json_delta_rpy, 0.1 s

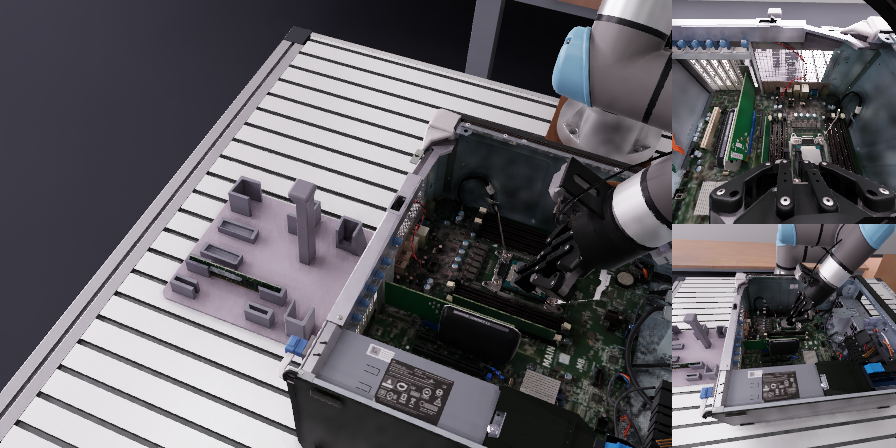R 359 -31 80, -1 -47 -88, -100 0 1, 11. Camera 950 -21 828, -58 -27 -77, -41 91 0

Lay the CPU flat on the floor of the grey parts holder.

{"arm": {"position": {"x": -1.8, "y": 0.3, "z": 4.6}, "rotation": {"roll": 0.7, "pitch": -0.4, "yaw": -1.6}}}
